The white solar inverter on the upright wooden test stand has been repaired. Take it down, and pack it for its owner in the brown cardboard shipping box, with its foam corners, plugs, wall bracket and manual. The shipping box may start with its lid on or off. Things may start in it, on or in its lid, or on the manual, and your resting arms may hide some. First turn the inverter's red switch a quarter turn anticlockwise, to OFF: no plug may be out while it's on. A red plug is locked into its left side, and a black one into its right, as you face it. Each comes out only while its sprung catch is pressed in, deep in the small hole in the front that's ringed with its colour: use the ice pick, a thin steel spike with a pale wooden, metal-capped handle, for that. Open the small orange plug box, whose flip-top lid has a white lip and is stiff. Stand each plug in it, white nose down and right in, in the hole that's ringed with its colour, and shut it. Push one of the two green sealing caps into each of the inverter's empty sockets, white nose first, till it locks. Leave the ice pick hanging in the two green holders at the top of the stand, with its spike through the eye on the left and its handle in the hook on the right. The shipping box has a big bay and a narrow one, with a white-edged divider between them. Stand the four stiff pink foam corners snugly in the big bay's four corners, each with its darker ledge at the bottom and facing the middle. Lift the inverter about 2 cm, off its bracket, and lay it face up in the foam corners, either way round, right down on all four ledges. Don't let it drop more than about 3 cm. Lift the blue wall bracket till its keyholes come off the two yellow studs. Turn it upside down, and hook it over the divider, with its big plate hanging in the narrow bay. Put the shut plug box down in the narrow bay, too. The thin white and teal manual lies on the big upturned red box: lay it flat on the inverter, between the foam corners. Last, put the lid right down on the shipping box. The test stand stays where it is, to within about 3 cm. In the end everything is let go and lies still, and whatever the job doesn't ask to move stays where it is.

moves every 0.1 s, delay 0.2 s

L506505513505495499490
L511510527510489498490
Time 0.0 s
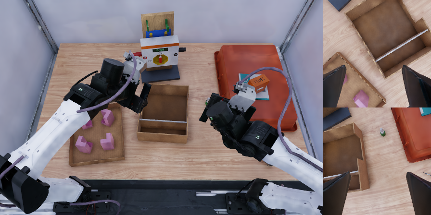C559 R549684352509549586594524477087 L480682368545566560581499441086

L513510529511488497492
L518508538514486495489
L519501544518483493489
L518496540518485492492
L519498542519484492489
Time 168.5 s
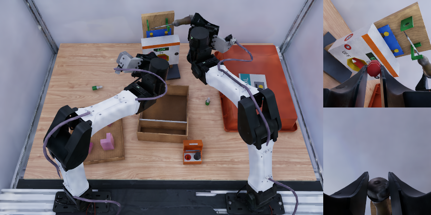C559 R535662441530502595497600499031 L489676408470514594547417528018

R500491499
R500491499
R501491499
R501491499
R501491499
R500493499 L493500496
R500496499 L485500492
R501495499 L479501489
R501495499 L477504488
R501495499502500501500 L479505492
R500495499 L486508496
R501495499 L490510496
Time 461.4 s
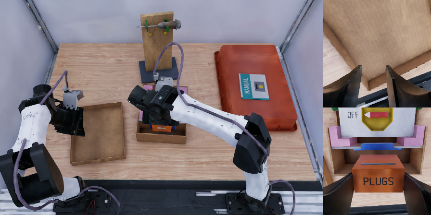C559 R501704356506584554600499492070 L420718351525593527596480479036

R498496500 L487501496483487509500
R498497500 L490501495484488508500
R498497500 L490499498484489508500
R499498499 L493501497486491506500
L495501495487492505500
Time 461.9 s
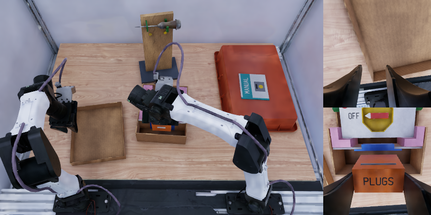C559 R500703356505584555600499491070 L413718354511598516599489499036

L496500494488493505500
L495499496487493505500
L494499497487493505500
L495500496487493505500
L498501493489495504500
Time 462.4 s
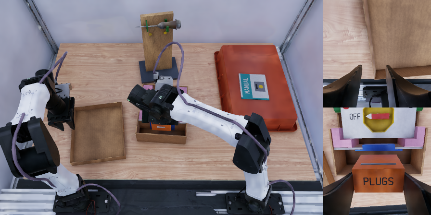C559 R500703356505584555600500491070 L410718356503600509599496509036

L501500492491497502500
L503500491493499501500
L503500493493500500500
L503500493494501500500
L503500493494501500500
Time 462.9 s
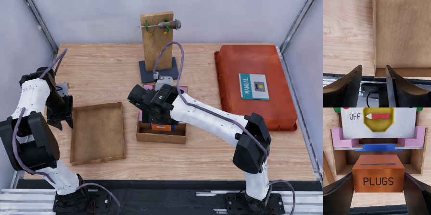C559 R500703356505584555600500491070 L409718356501600505599498515036

L503501494495501500500
L502500495496501500500
L501500498
hold
hold
